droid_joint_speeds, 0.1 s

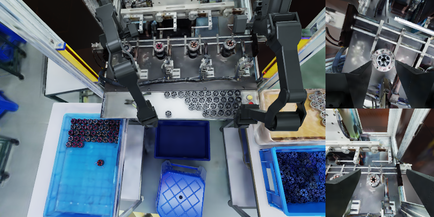R joints 0 69 73 -44 -1 0, 349 -219 416, 76 2 -64, 2 -100 -1, 86. L joints 21 110 99 -67 0 0, 386 366 275, 20 8 -98, 35 -94 0, 43. Camera -187 64 1022, 28 11 -95, 3 -99 -11

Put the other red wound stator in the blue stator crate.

[0.00, 0.00, 0.00, 0.00, 0.00, 0.00, 0.00, -0.61, -0.26, -0.38, 0.23, 0.01, -0.02, 0.49]
